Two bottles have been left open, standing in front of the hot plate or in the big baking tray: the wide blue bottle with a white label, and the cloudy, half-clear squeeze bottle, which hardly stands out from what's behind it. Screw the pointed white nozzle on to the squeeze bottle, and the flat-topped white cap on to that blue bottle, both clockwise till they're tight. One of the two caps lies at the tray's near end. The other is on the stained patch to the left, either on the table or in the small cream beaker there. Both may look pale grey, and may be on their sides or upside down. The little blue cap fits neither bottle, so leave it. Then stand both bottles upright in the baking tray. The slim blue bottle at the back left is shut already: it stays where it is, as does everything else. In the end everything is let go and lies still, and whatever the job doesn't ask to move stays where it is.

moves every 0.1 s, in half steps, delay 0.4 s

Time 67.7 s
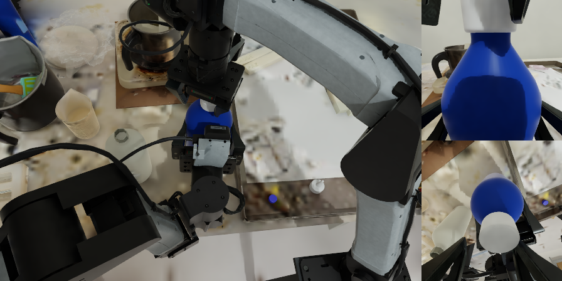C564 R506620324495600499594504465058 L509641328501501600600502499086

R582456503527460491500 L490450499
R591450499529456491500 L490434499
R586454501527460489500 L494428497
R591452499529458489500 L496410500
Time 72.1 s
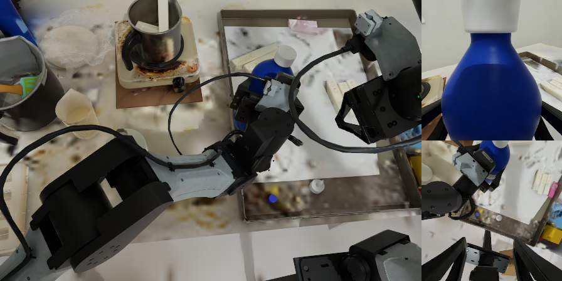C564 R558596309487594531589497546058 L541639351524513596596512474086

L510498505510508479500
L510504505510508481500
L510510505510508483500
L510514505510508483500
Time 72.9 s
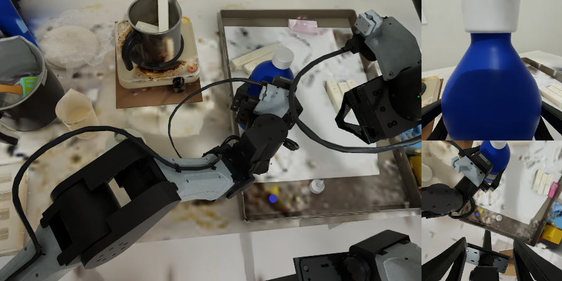C564 R558596309487594531589497546058 L542640352525507597597507475086

L508514503505508488500
L508514503505508488500
L506512503505506490500
L506512501503506494500
L506512499500506498500
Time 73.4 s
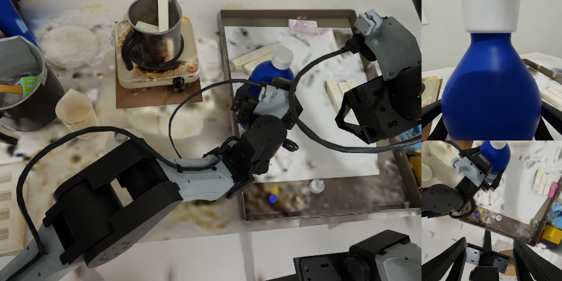C564 R558596309487594531589497546058 L542640352525505597597505475086

L506512497
L506510497
L506510497
L507510495
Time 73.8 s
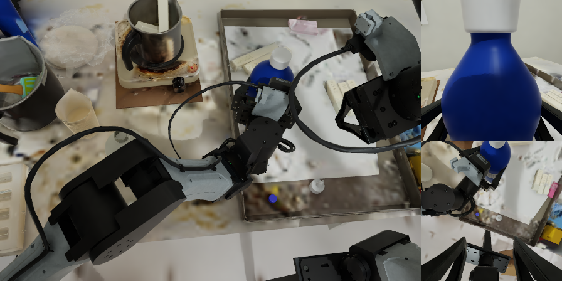C564 R558596309487594531589497546058 L542640353526501597597502474086

L505510494
L504510496
L504510496
L504510496
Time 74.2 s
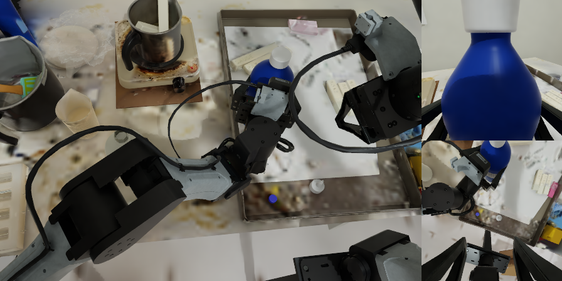C564 R558596309487594531589497546058 L542640353526501596596501474086

L502510496
L500508498
L500508500
L500508500
L500508498
L500508500
L498508500
L498508500
L500508500
L500508500
L500506500
L500502500498500500514
L498498500498500500512
L496502500498498504509
L492512501497494512500
R506522499498490496494 L490516501495494514500
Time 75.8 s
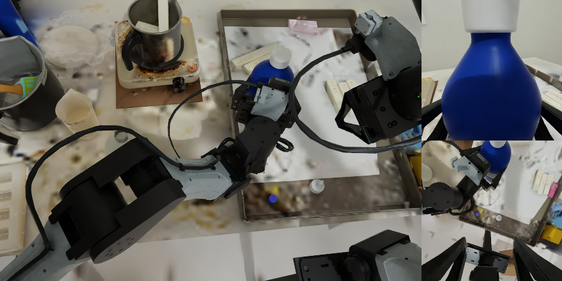C564 R558596309487594531589497546058 L542640353527501596596501473088

R512546499497480494494 L488516503494492515500
R519572496493470489500 L482512482496492516500
R521582492493460489500 L478508463496492516500
R513562495497462494500 L474506459496492516500
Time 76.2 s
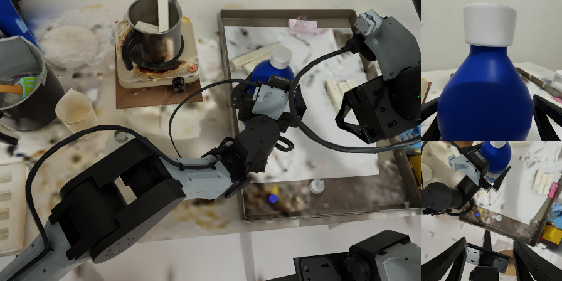C564 R558596309487594531589497546057 L544638353530498595595495470097

R511562495497458494500 L472486443499492512500
R510566497499456494500 L467466434501492508500
R511568495497460494500 L466464436501492508500
R513568493496460496500 L463462432501490506500
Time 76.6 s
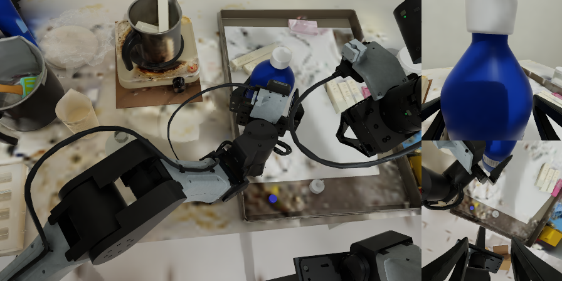C564 R562607308490596525584495555053 L543641350530501595595497470097

R513566495496458496500 L459468427501488506500
R515568493496458496500 L453476427501488508500
R513572491496456496500 L443478428499484508500
R513576493496454496500 L431480432497480510500
